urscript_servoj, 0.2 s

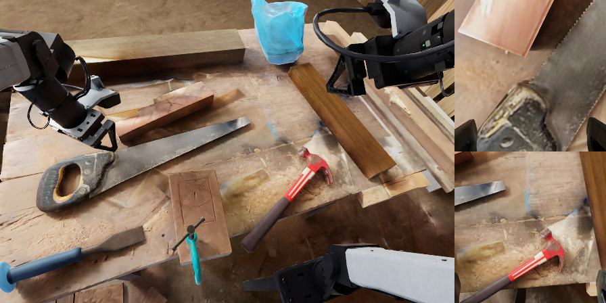R joints -12 77 99 -85 -5 -11, 274 -322 319, 46 0 -89, 1 -100 0, 98. L joints -12 126 104 -68 15 29, 407 149 71, -6 -24 -97, -65 -72 22, 80. Camera 53 1 567, 46 -24 -85, -26 -96 13
servoj([-0.2045, 1.3483, 1.7233, -1.4810, -0.0939, -0.1931]) # right
rq_move(0) # right
servoj([-0.2144, 2.2051, 1.8223, -1.1901, 0.2538, 0.5087]) # left
rq_move(47) # left

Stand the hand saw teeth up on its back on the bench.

servoj([-0.1785, 2.1639, 1.8308, -1.2889, 0.1372, 0.3624]) # left
rq_move(60) # left
